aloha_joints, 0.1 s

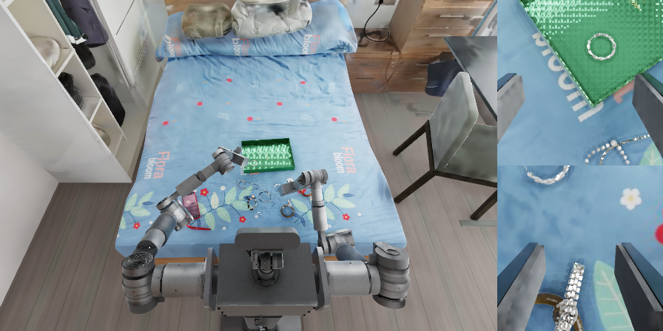R joints 133 -99 -96 -84 1 109 -7, 525 -164 76, 30 11 -95, 30 -95 -1, 33. L joints -138 -90 147 -78 -24 74 -28, 693 98 156, 50 -29 -81, -50 -86 0, 54. Camera -186 30 1382, 56 2 -83, -1 -100 -2
[-2.415, -1.574, 2.562, -1.360, -0.414, 1.288, -0.492, 0.68, 2.328, -1.732, -1.678, -1.459, 0.013, 1.903, -0.124, 0.42]

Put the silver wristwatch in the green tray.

[-2.414, -1.578, 2.565, -1.356, -0.410, 1.287, -0.495, 0.68, 2.336, -1.777, -1.668, -1.349, -0.090, 1.950, 0.036, 0.42]
